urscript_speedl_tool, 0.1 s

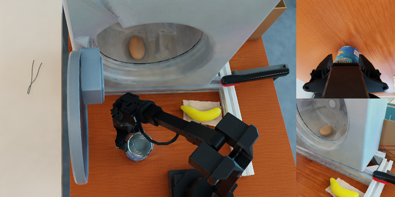R 53 759 164, 13 94 -30, 52 19 83, 56. Camera 817, 13 93 34, 99 -14 0

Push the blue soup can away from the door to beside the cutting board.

speedl(in_tool([-0.079, -0.030, 0.025, -0.32, -0.25, -1.08]), a=5)
rq_move(2)
